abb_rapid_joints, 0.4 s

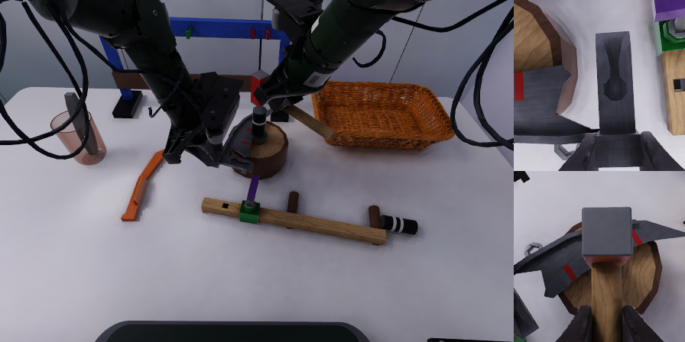R joints 31 100 -69 10 35 -19, 361 -64 177, 36 34 -87, 68 -73 0, 16. L joints -27 114 -77 -22 52 89, 318 46 94, -6 -34 -94, -97 25 -3, 24. Camera -19 -18 439, 65 -3 -76, 0 -100 3
T_ROB_R: MoveAbsJ [31.0,100.2,-69.2,10.0,34.6,-19.0], vmax, fine, tool0;
T_ROB_R: g_MoveTo 15.8;
T_ROB_L: MoveAbsJ [-27.0,114.2,-77.0,-22.4,51.5,88.9], vmax, fine, tool0;
T_ROB_L: g_MoveTo 23.8;

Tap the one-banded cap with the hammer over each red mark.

T_ROB_R: MoveAbsJ [31.0,99.3,-71.6,9.5,37.4,-18.6], vmax, fine, tool0;
T_ROB_R: g_MoveTo 0.0;
T_ROB_L: MoveAbsJ [-27.0,112.7,-75.3,-22.6,51.3,89.5], vmax, fine, tool0;
T_ROB_L: g_MoveTo 0.0;
